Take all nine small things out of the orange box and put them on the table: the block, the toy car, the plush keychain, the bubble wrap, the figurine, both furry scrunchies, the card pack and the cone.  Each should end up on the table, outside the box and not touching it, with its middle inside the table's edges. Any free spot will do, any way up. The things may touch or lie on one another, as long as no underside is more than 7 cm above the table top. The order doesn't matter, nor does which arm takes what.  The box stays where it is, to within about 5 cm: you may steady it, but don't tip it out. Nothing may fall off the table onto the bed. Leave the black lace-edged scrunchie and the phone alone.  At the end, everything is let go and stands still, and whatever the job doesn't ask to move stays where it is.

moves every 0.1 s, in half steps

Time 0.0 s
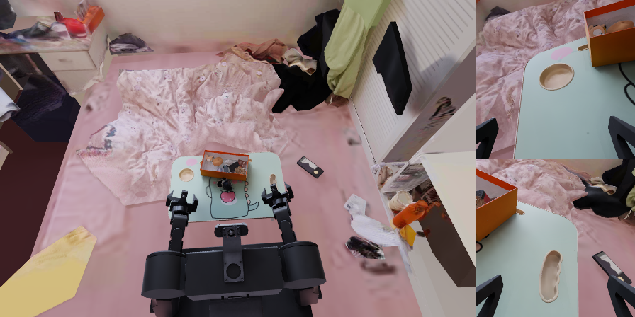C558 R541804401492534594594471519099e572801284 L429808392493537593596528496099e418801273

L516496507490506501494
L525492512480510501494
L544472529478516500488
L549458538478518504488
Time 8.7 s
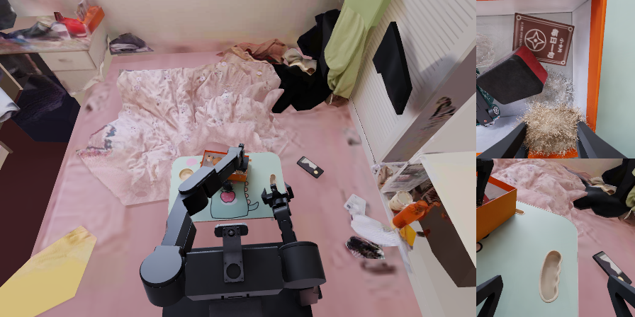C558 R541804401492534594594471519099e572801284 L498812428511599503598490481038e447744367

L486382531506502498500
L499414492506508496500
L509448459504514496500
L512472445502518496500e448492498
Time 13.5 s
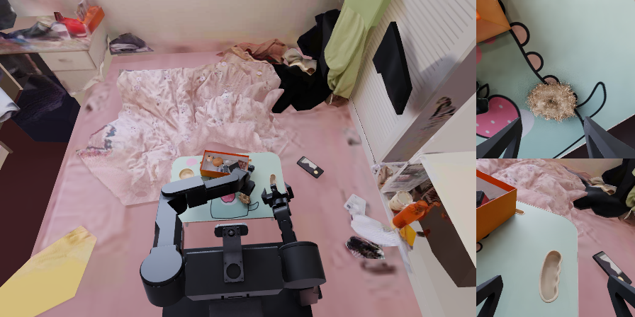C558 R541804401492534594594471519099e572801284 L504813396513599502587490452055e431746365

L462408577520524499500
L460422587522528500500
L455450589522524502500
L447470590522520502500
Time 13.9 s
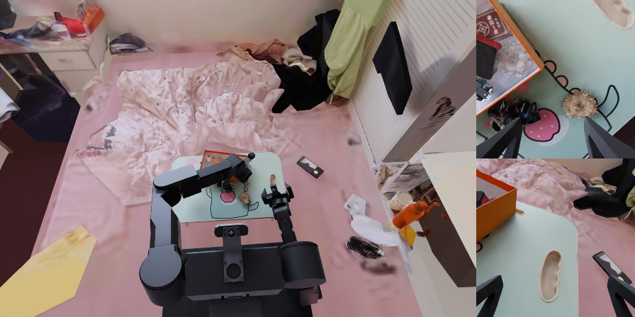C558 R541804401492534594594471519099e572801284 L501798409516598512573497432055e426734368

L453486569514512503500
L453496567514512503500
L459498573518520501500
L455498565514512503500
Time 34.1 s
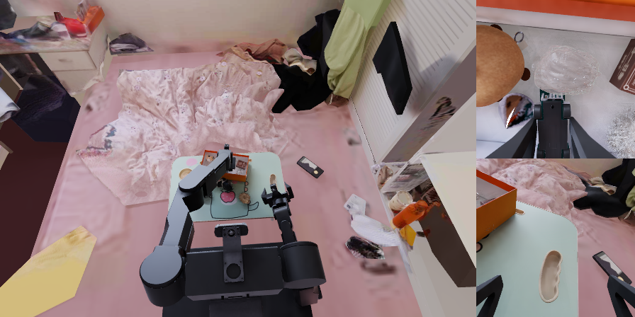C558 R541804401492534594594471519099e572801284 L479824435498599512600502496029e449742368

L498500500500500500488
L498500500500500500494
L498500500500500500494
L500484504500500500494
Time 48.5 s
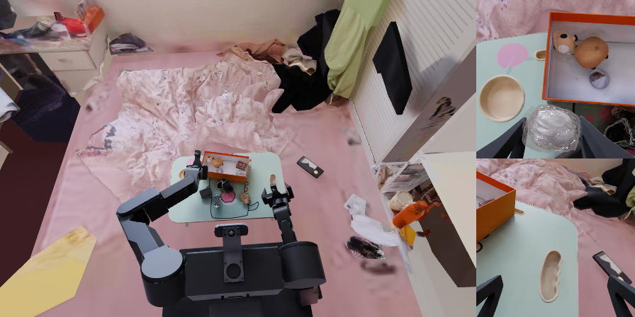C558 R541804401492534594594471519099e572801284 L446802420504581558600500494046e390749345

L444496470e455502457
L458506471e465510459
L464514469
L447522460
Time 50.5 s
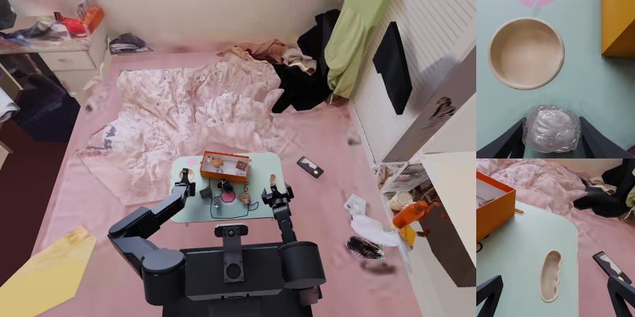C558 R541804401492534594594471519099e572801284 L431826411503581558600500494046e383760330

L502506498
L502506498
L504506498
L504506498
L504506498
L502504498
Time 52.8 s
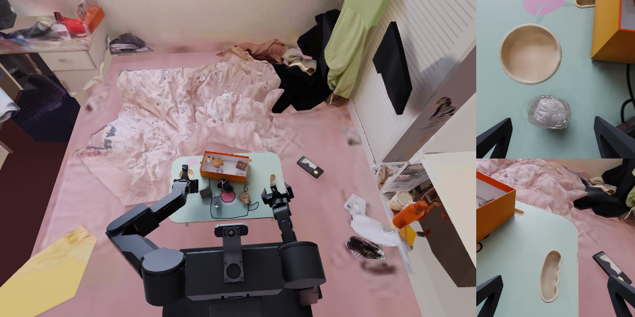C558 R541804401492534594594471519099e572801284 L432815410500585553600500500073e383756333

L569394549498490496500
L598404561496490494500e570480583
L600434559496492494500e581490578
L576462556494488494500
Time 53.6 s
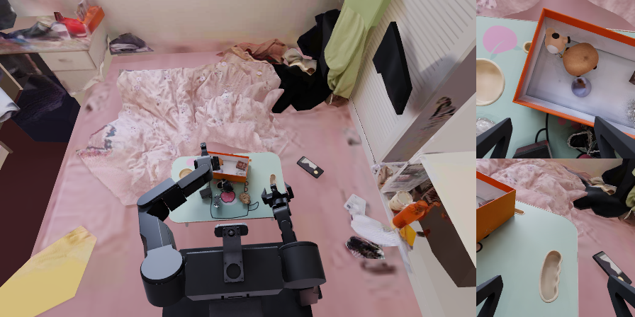C558 R541804401492534594594471519099e572801284 L459800427497591541598495518073e409751356

L536492535496490500500
L524496532498492500500
L518502531496492498500
L522502532496492498500
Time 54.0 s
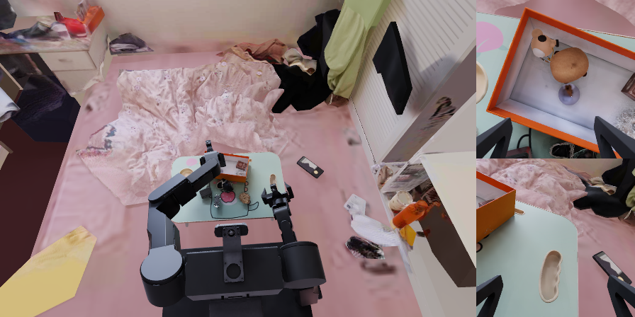C558 R541804401492534594594471519099e572801284 L465803431495593537597496524073e419750360

L528492530500494498500
L520488528500494498500
L509488521
L503490518
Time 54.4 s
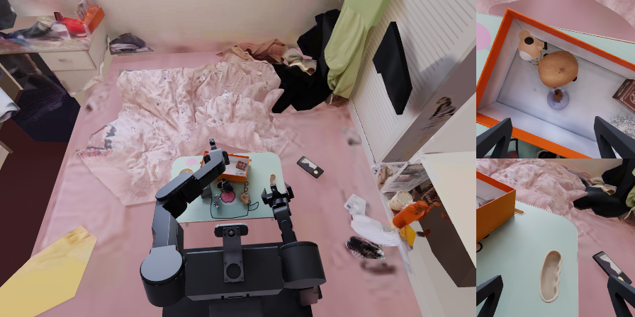C558 R541804401492534594594471519099e572801284 L468805434494593535596497527073e425750362

L501492516
L505496516
L509500515
L509502513
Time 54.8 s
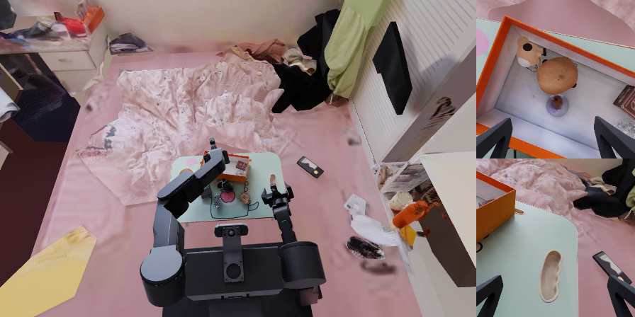C558 R541804401492534594594471519099e572801284 L468806436493593536596497527073e427750363

L505498508
L504494506
L504490504
L506490504
L506490504
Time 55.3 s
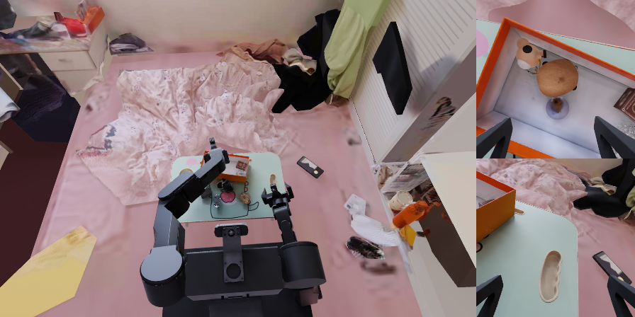C558 R541804401492534594594471519099e572801284 L468806437493593536596497527073e427750363

L506488504
L506492502
L504494502
L504496502
L502498500
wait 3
L501520512
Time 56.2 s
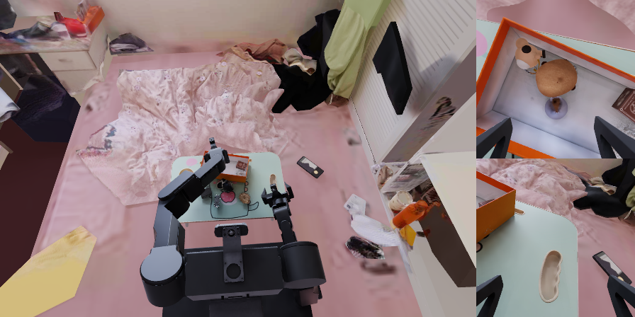C558 R541804401492534594594471519099e572801284 L469806438495593537596495526073e428750363

L500544522
L493562520496496500500
L483564515494492500500
L478554504494492502500
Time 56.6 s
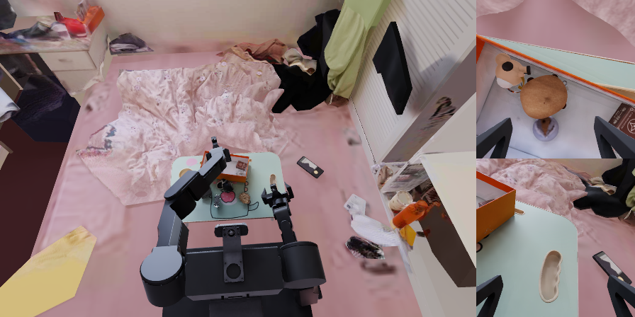C558 R541804401492534594594471519099e572801284 L470812443496592538596493526073e434751364

L482548499494494502500
L488544501
L490538499
L490536495494496502500
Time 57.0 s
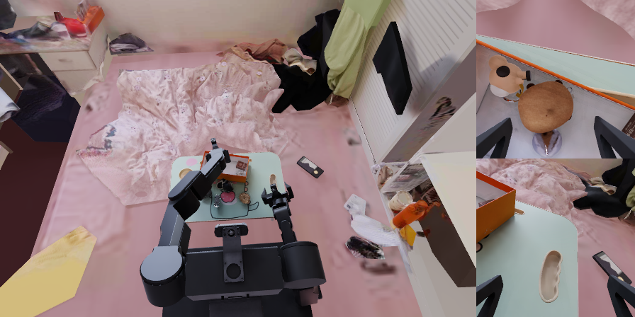C558 R541804401492534594594471519099e572801284 L469817445496592538596493526073e437751364

L488534497
L488530497
L488526497
L490524499
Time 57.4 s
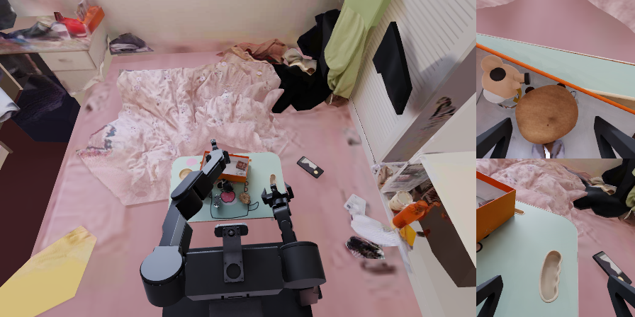C558 R541804401492534594594471519099e572801284 L469821445496593537596494527073e440751364

L492520499
L492518499
L492516499
L490514497
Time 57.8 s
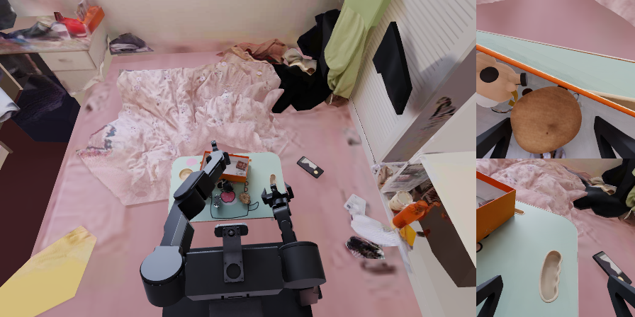C558 R541804401492534594594471519099e572801284 L469824445496593536596494527073e442751364

L490510497
L492506497
L494506498
L494504498
L494504498
L496504498
L496504498
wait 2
L498500500500500500494
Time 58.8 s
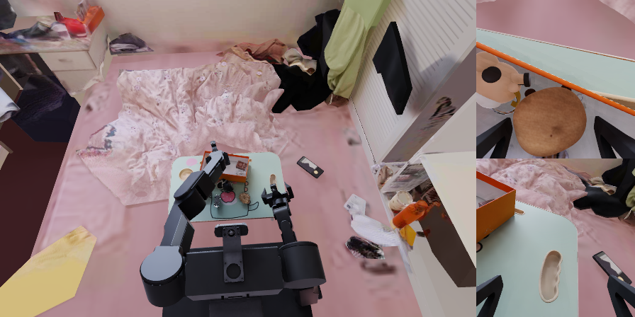C558 R541804401492534594594471519099e572801284 L468824445495593536596494527072e443751364

L498500500500500500494
L498500502500500500488
L498500502502500500488
L498502500500500502488
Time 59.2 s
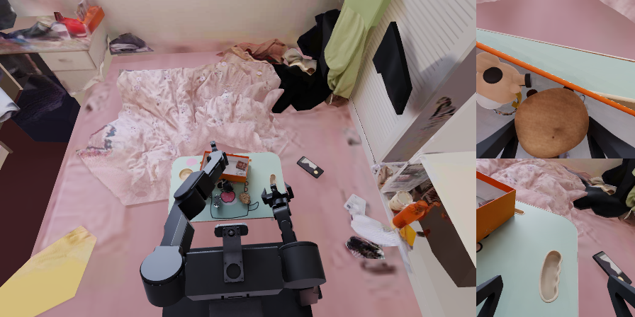C558 R541804401492534594594471519099e572801284 L468825445495593536596495528058e443751364

L500498500500502500488
L500498502500500500488
L500500500500500500494
L500500500500500500494
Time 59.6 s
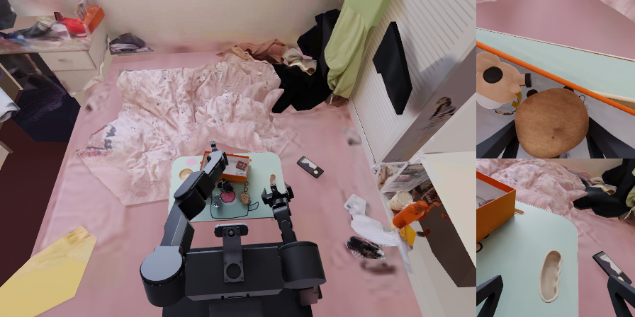C558 R541804401492534594594471519099e572801284 L468825445495593536596495528057e442751364

L500484498500500500494
L500468496500500500504
L506440496
L498424494
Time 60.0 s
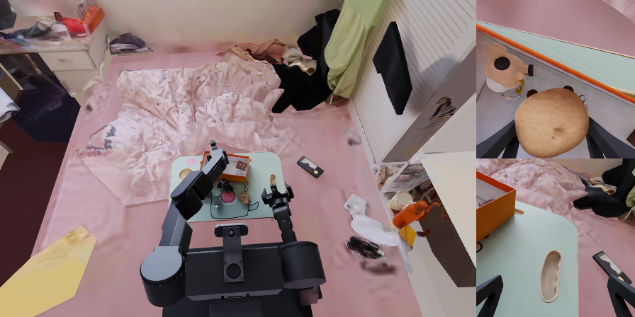C558 R541804401492534594594471519099e572801284 L468819443495594533595494530057e438751364

L500408494506506502500
L504392494508506501500
L490396475508506501500
L471414452508506501500
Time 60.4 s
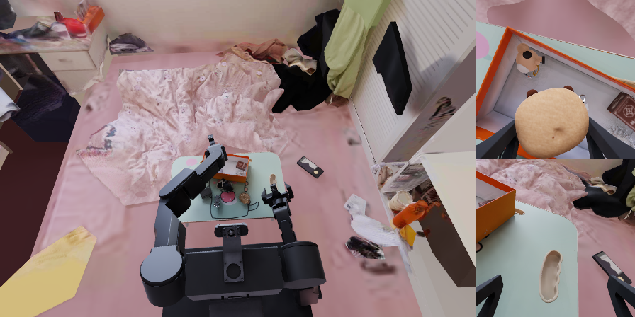C558 R541804401492534594594471519099e572801284 L468804439495594533595494530057e429748364

L456460441506504502500
L456488441504504500500
L467508433
L480516450
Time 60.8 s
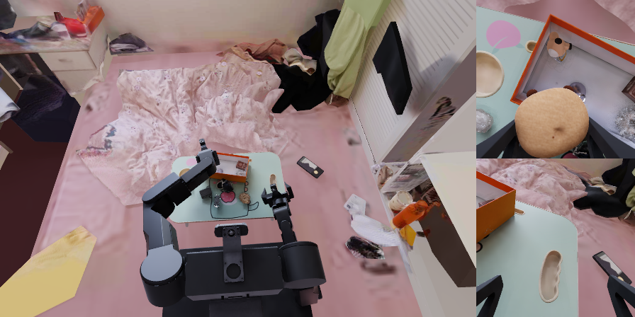C558 R541804401492534594594471519099e572801284 L458798428495593536595493530057e412748358

L473516454
L466510447
L453516432
L461520451
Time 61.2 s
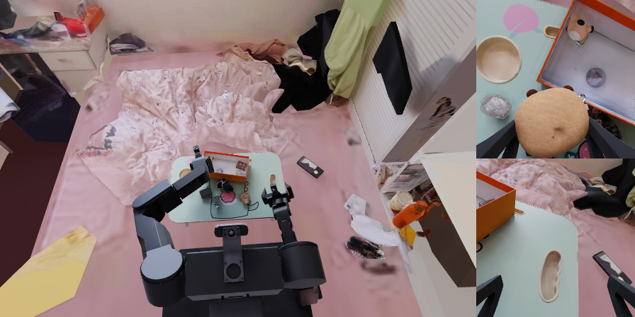C558 R541804401492534594594471519099e572801284 L452799420496593536595493529057e403751354

L471516454500500502500e464520467
L472510448
L461518429
L459514453
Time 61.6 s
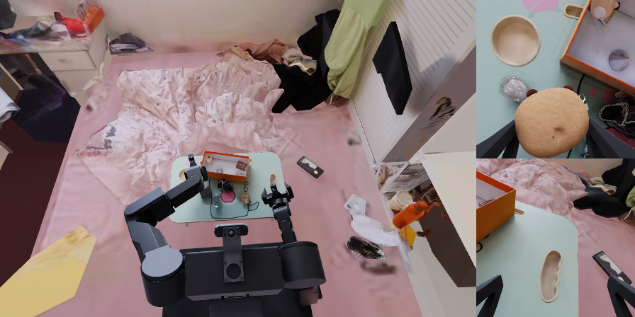C558 R541804401492534594594471519099e572801284 L444803409494593535595495530057e395754346

L465508457
L469508452
L457518435500500500500
L450540440
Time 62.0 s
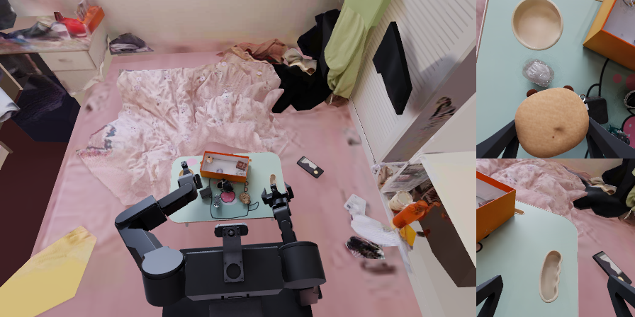C558 R541804401492534594594471519099e572801284 L437805400494593536595494530057e388757338

L465552453
L479554460498500498500
L482552473
L487544489e504536468
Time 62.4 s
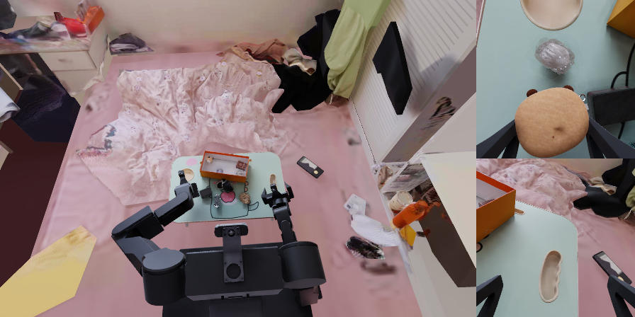C558 R541804401492534594594471519099e572801284 L434814395495593537595494529057e385763330

L492540495e510534477
L495544492496496500500
L506536494
L504520496
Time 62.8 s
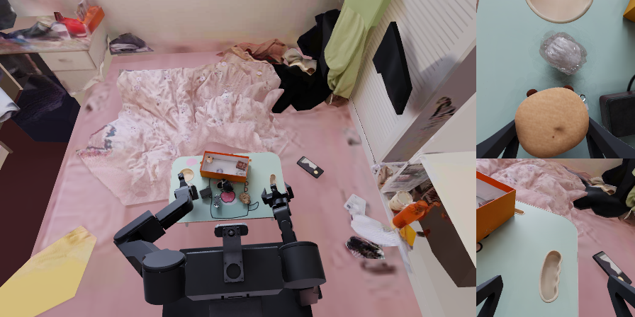C558 R541804401492534594594471519099e572801284 L433820394494593537595494530057e386767327

L502518496
L502520496
L502524494
L504526494
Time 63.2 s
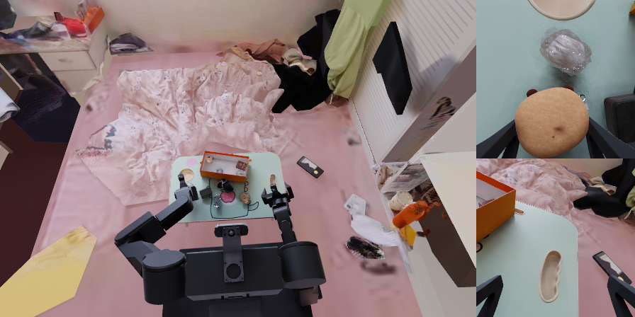C558 R541804401492534594594471519099e572801284 L432823394494593537595494530057e387768326

L504524496
L504520496
L504514494
L504510494
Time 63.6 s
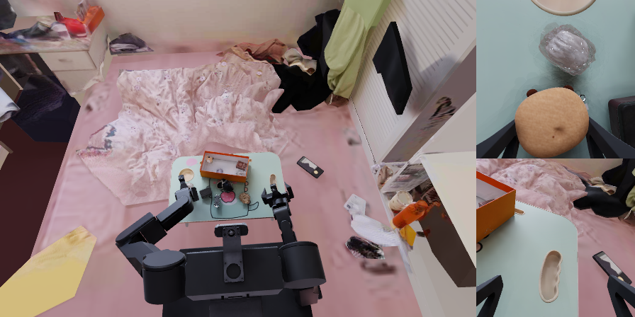C558 R541804401492534594594471519099e572801284 L432825394494593536595494530057e387769325

L504508496
L504508496
L504508496
L504506496
L502502498
hold
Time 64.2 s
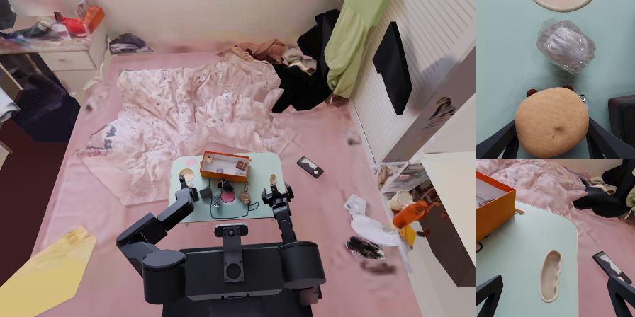C558 R541804401492534594594471519099e572801284 L433825394494593536595494530056e387770325

hold
hold
L500502500500500500518
L500502500500500500518
L500500500500500500513
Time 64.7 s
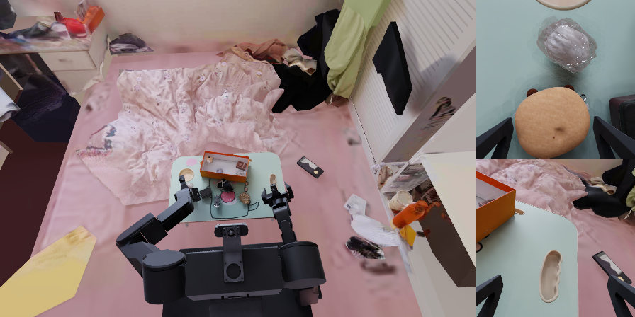C558 R541804401492534594594471519099e572801284 L433826394494593536595494530072e388770325

hold
hold
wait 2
L500484500
L502468498
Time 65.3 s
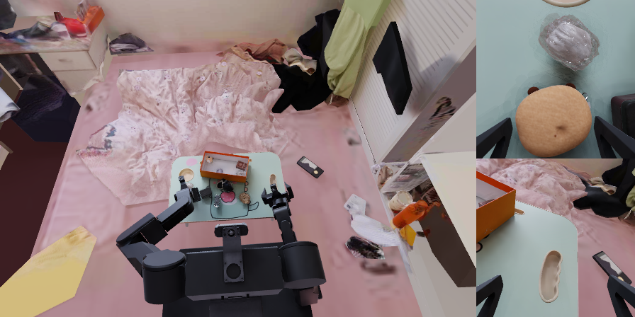C558 R541804401492534594594471519099e572801284 L433826393494594535595494531073e388770325

L506436506
L511410517508502503500
L519390547516500507500
L534394557515500509500
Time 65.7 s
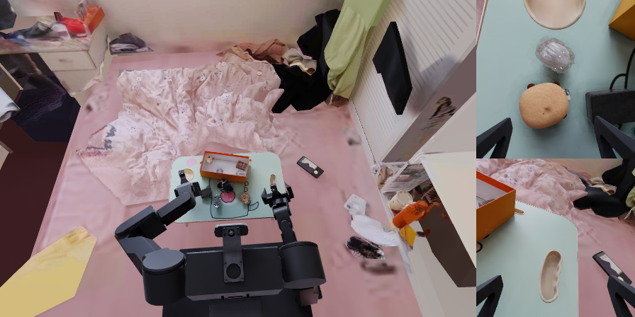C558 R541804401492534594594471519099e572801284 L435811396492593536594495534073e388763333

L557410572517502511500
L578420582519504511500
L569456575515500513500
L547480570515498513500e570496551
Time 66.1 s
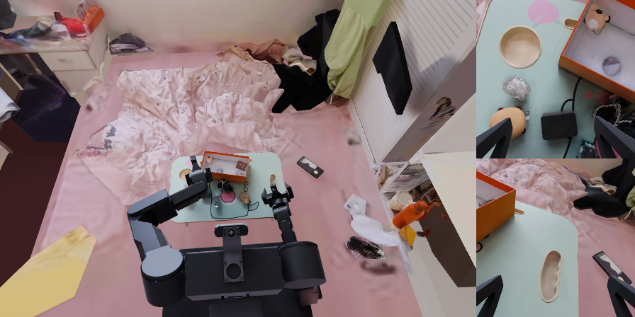C558 R541804401492534594594471519099e572801284 L448798408488588545594496533073e398755348

L538494563513496513500e566508535
L525500540506496506500
L527498544508496507500
L530496554511494509500
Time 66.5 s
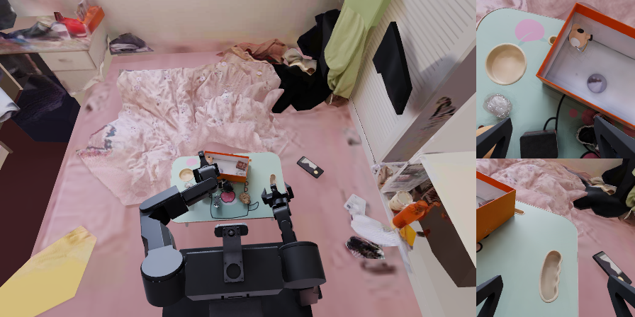C558 R541804401492534594594471519099e572801284 L456799418481584551594500535073e410757353

L541494565511494509500
L537490549510498507500
L515494547510496507500e544514507
L501502548508494507500e538520499
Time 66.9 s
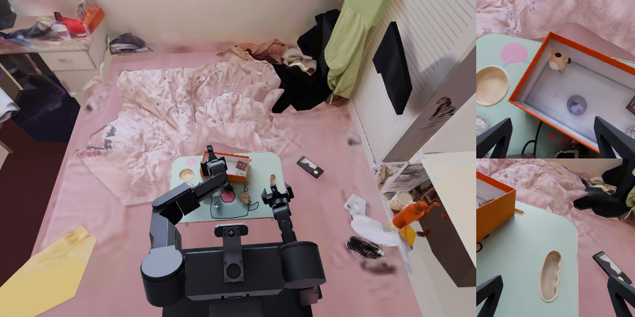C558 R541804401492534594594471519099e572801284 L462797429477578558594502535073e421759357

L505518538502492502500
L513528521
L505522518500498502500
L495510516
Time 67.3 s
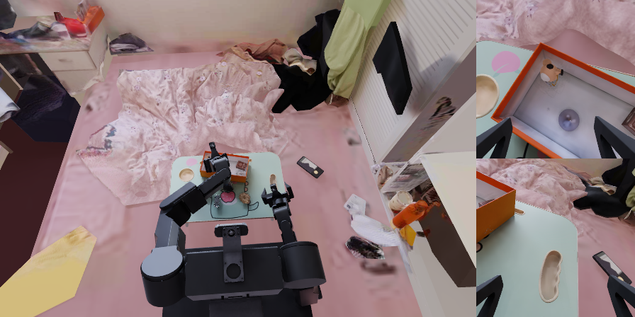C558 R541804401492534594594471519099e572801284 L465800434475577559593503536073e427761357

L495512508
L498516506
L495518508
L495518508500498502500
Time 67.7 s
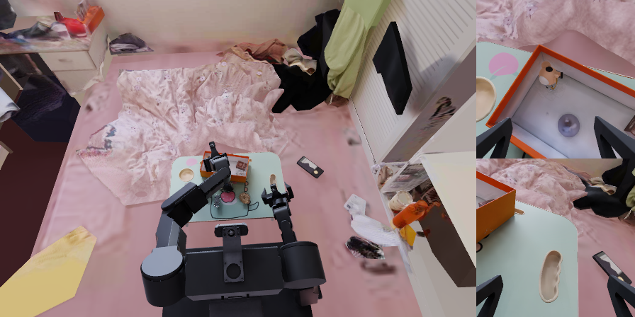C558 R541804401492534594594471519099e572801284 L464802436474576559593503537073e428762357

L495516508
L498514506
L496510502
L496506500
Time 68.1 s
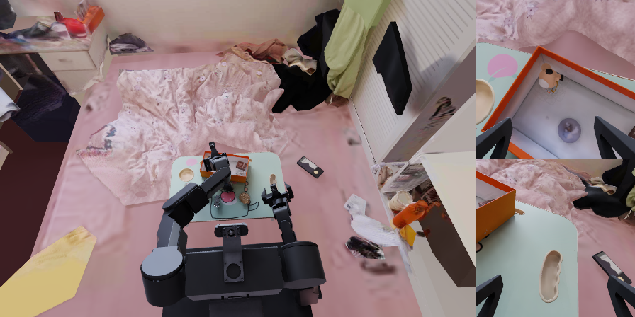C558 R541804401492534594594471519099e572801284 L464803437474576559593503537073e430762357

L498504500
L498504498
L498504498
L500504498
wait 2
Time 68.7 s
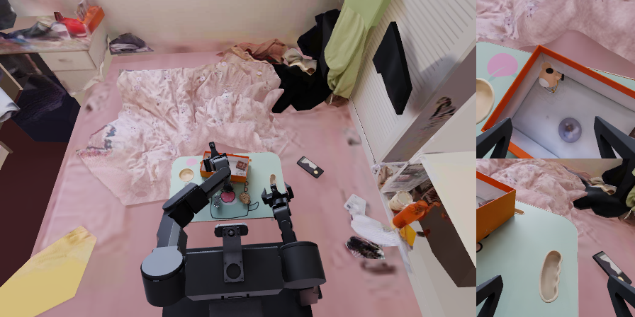C558 R541804401492534594594471519099e572801284 L464804437474576559593503537073e430763356

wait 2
L493520512500496498494
L486540523500494498494
L478556524498490498488
L474560522498488498488
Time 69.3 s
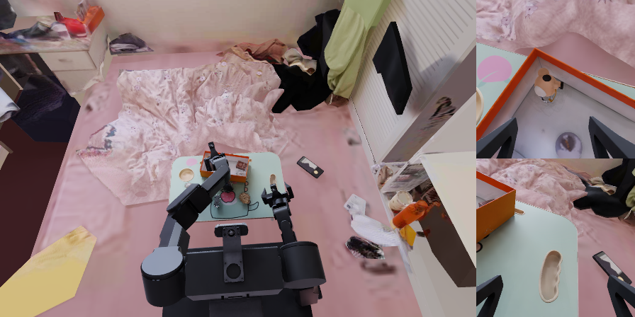C558 R541804401492534594594471519099e572801284 L462810442473575560592501540060e434765356

L474554524496490500488
L478546522496494500495
L483526517
L481516517
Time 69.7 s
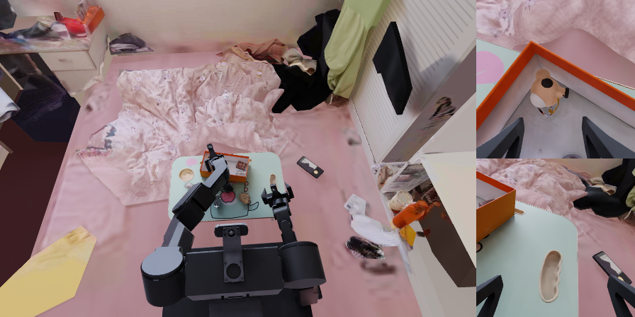C558 R541804401492534594594471519099e572801284 L460818445472576559591501542052e439765356

L481518519
L479516513
L481512511
L487504515
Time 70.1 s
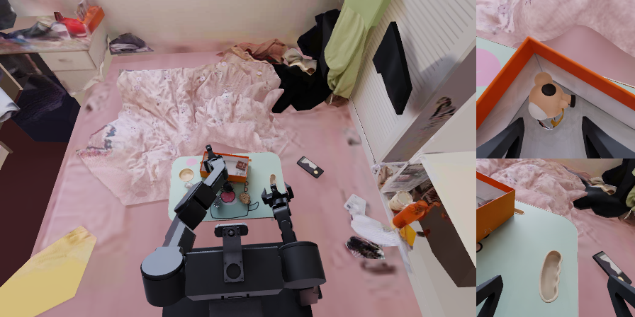C558 R541804401492534594594471519099e572801284 L458823447472577557591502542052e441764357

L493498518
L489504513
L487508511
L487506507
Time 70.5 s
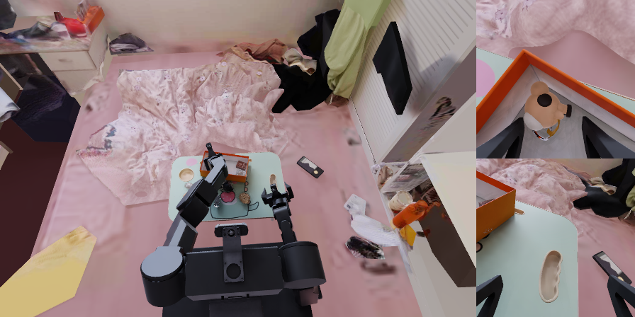C558 R541804401492534594594471519099e572801284 L458823450472576559591501542052e443762358

L486508505
L486508505
L486506503
L488502501
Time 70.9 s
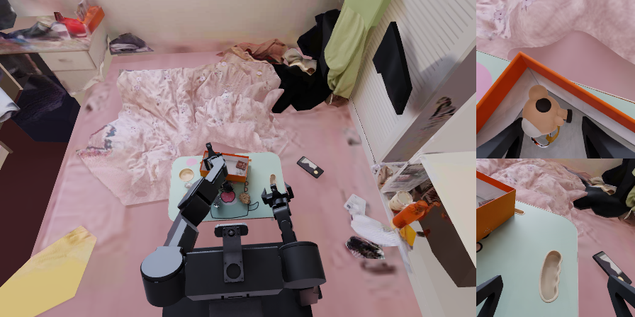C558 R541804401492534594594471519099e572801284 L458824451472576559591501542052e444761359

L488500501
L490500501
L490500501
L490500501
